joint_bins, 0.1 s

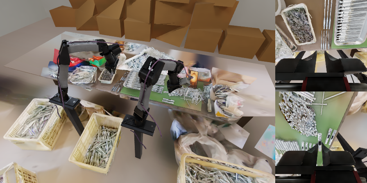R joints -23 100 73 -52 12 52, 308 -449 72, 9 -27 -96, -97 -24 -2, 12. L joints -47 111 104 -68 -15 -46, 291 24 147, 36 -1 -93, 1 -100 2, 29. Camera -500 -481 839, 66 25 -71, 35 -94 0

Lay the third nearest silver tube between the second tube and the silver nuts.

128 131 122 131 128 135 0 125 135 124 137 128 125 56
